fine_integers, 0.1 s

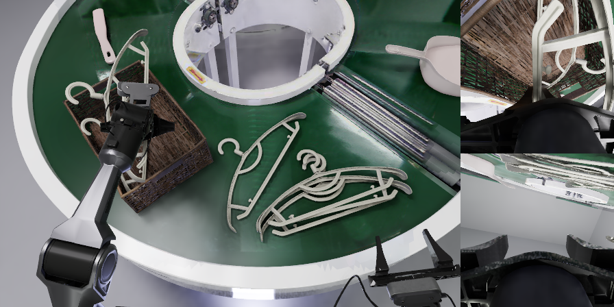R 186 -288 164, 99 7 -8, -8 97 -24, 85. L 456 273 197, 54 28 -79, -11 96 27, 10. Camera 3 10 879, 48 7 -87, 1 -100 -7
18610,-28768,16400,-2537,16312,-1340,8457,45580,27328,19692,-421,25243,3870,1005

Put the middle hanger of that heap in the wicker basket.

18613,-28769,16405,-2538,16310,-1343,8460,46411,30320,20323,-667,24873,5100,0
